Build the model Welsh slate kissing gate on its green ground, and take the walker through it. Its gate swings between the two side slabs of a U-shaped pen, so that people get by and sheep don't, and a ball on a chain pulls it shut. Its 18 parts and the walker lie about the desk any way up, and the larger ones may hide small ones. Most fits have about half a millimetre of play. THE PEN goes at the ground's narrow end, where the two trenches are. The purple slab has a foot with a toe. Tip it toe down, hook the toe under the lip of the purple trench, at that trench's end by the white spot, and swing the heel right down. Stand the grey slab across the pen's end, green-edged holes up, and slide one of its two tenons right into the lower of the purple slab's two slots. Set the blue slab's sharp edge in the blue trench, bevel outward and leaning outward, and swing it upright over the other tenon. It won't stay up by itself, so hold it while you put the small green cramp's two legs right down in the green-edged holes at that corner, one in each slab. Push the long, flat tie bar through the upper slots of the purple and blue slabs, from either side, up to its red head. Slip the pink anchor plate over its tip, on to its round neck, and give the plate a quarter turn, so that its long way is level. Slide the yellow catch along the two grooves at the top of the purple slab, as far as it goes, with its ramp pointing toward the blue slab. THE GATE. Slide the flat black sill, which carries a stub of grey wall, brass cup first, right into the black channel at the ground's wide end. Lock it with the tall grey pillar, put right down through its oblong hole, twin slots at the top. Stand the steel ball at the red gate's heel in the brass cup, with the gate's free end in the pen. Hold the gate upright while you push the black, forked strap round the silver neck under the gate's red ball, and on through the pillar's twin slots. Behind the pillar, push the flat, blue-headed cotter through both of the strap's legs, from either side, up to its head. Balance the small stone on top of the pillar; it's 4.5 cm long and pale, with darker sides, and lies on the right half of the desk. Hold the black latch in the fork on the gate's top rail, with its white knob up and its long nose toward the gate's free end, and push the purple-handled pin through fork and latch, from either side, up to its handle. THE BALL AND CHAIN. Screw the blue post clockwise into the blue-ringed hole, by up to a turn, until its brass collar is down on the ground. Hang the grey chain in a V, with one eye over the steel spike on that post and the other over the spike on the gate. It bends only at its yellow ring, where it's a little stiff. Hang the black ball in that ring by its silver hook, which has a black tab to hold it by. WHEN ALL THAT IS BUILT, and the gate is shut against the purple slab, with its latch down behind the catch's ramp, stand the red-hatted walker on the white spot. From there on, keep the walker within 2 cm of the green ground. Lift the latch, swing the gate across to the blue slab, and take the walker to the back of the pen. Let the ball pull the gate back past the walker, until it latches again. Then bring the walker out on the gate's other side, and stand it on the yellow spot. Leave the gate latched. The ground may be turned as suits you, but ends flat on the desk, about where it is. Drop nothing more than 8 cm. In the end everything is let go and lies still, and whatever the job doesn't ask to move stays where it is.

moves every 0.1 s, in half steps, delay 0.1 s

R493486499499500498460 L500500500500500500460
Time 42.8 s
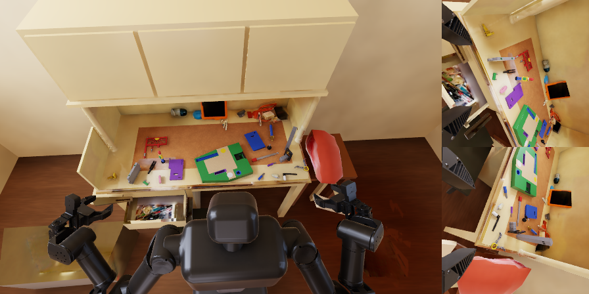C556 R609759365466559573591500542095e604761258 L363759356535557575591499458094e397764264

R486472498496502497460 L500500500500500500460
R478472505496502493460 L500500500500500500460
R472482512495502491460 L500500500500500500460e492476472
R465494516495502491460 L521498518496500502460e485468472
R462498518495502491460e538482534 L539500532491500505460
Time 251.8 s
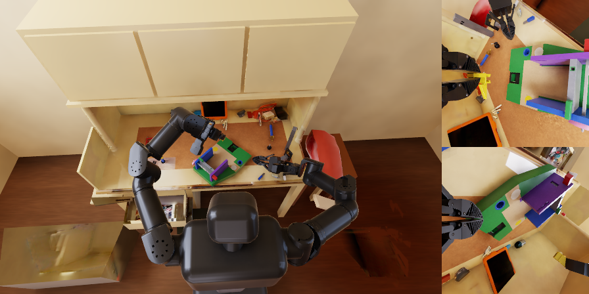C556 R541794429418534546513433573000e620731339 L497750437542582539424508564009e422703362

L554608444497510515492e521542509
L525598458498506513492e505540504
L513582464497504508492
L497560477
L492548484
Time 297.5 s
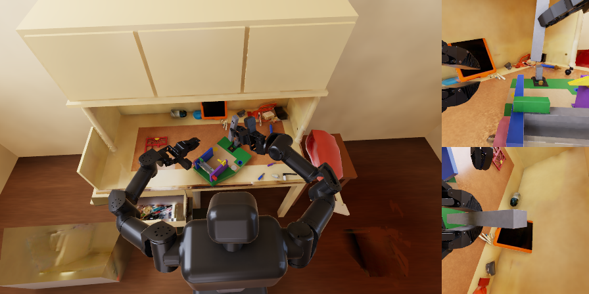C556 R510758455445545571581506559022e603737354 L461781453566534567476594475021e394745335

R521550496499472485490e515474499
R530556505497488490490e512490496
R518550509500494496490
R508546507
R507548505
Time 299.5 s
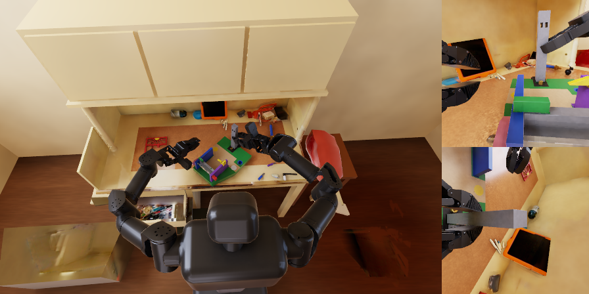C556 R514775455437551559568500573022e604736353 L461781453566534567476594475021e394745335

R500508500
R500508500
R500508500
R500510500
R500510500
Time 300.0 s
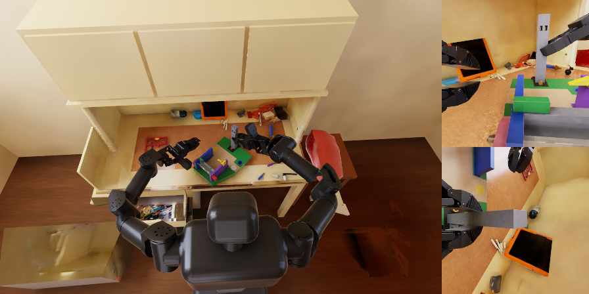C556 R514777455437551559568500573022e604736353 L461781453566534567476594475021e394745335

R500508500
R500504500
hold
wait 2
R500510500
R500520500
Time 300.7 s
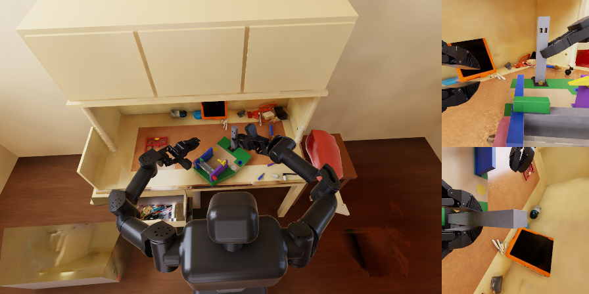C556 R514778455437551559568499573022e604737353 L461781453566534567476594475021e394745335

R499528498
R499526498
R499516498
R499506498
R499504498
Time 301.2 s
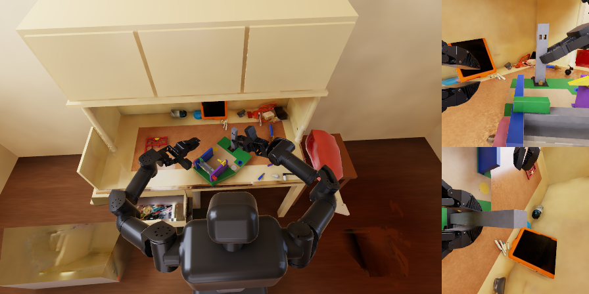C556 R514782455437550559568499573022e603739352 L461781453566534567476594475021e394745335

R499504498
R499504498
R499504498
R500504500
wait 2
R501504497
R501504497
R501504497
R502504499
R502504499498502501514
R501504497500502500514
R501504497500500500513
R501494502500500500506
R503492505
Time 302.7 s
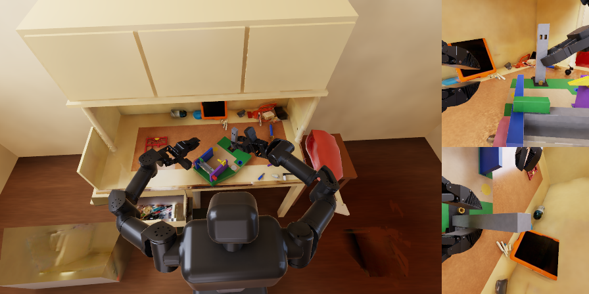C556 R513784454437551559568500573033e603739352 L461781453566534567476594475021e394745335

R503494505
R502496504
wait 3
R511490490
R521482480
R529478474
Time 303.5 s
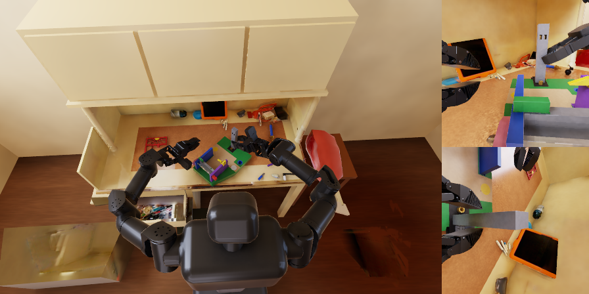C556 R515782454437551559569500572035e605738351 L461781453566534567476594475021e394745335

R527478470
R524482472
R521484475
R512492485
R505500493
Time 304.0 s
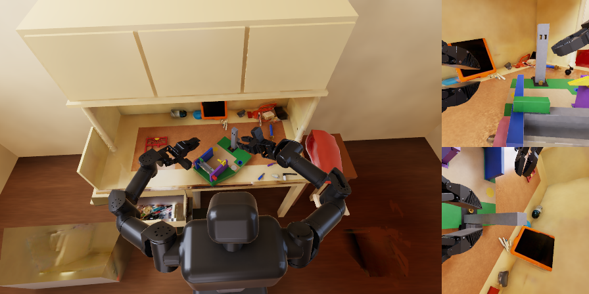C556 R521776448438550560569500572035e612735347 L461781453566534567476594475021e393745335

R498504496
R499504498
R501504497
R501504497
R499504498
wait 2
L481494485495494491514
L460488471491488482514
L421496453482478469512
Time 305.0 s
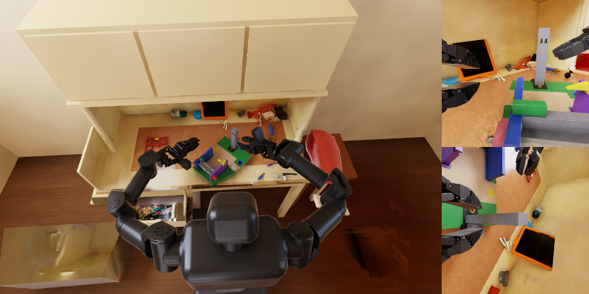C556 R522777448438551559569500572035e612735346 L459780451566532568482594473027e391745332

L403504440474472455505
L394516436471470454500
L404522437472472456500
L415520445475474461500e469486428
L422522450477476465500e477486438
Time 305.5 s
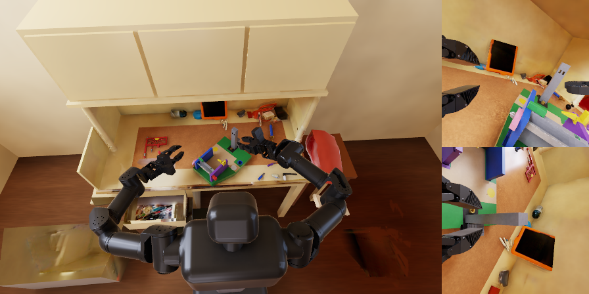C556 R522777448438551559569500572035e612735346 L436781438559524577526585454035e380741313

L418522446476474458500
L406526441474472455500
L409530442473472458500
L415528445474474459500
L408534440471472454500
